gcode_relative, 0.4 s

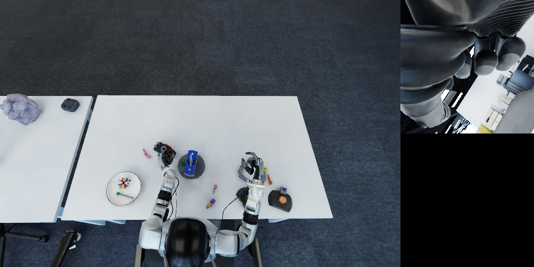R 353 -216 272, 50 84 19, 67 -52 53, 24, tips -40 75 129, -38 113 129, -32 75 77, -47 78 73, -57 81 60. L 424 156 68, 86 -44 -25, 45 89 -2, 26, tips 13 77 131, 11 116 130, 14 81 76, 29 84 75, 42 84 66. Camera -6 -28 1121, 48 2 -88, 8 -100 2

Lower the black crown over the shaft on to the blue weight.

T1 G91 G1 X0.0 Y0.0 Z0.0 A0.0 B0.0 C0.0 S27.7
T2 G91 G1 X1.4 Y-10.6 Z45.0 A-1.2 B1.4 C-12.8 S0.0
